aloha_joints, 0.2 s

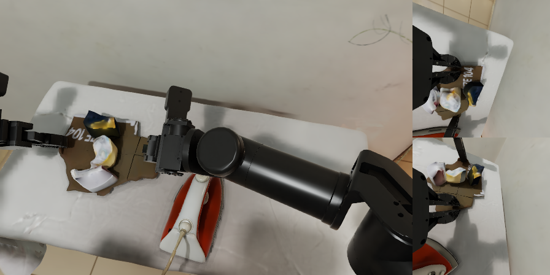R joints -79 -10 93 -82 -139 15 -52, 485 172 35, 32 40 -86, 19 -92 -35, 10. L joints -73 84 -82 -92 118 48 10, 465 419 38, 44 -29 -85, 8 -93 35, 10. Camera 159 -32 711, 51 11 -85, 21 -98 0
[-1.275, 1.464, -1.431, -1.599, 2.055, 0.834, 0.179, 0.09, -1.374, -0.181, 1.619, -1.435, -2.428, 0.259, -0.915, 0.10]

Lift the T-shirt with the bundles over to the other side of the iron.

[-1.269, 1.459, -1.436, -1.587, 2.049, 0.834, 0.164, 0.00, -1.365, -0.187, 1.622, -1.435, -2.425, 0.259, -0.901, 0.00]
